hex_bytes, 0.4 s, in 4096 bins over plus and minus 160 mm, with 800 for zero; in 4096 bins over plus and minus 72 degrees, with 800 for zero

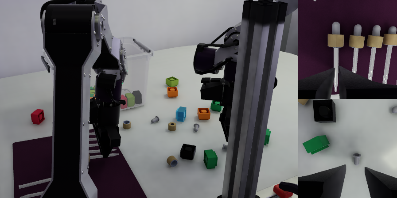R 197 469 730, 0 100 -1, 28 1 96, 28. L -103 495 687, -11 99 -3, -34 -1 94, 5. Camera 518, 0 46 89, 100 0 0

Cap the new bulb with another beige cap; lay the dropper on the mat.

800800800800800800AFE8007FD810800800800FFF
